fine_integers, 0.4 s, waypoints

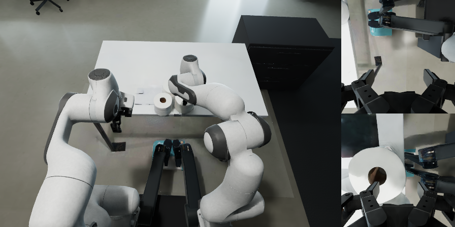R 608 -73 148, 0 0 -100, -100 1 0, 66. L 330 243 313, 1 -1 -100, -100 0 -1, 85. Camera -109 13 1096, 54 0 -84, 3 -100 2
60828,-7309,14801,22062,-22287,-16,6631,33012,24300,31284,22245,-22170,321,8493

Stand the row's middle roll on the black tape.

61046,-8030,8083,22135,-22248,6,6641,33010,24299,31281,22244,-22171,320,8495
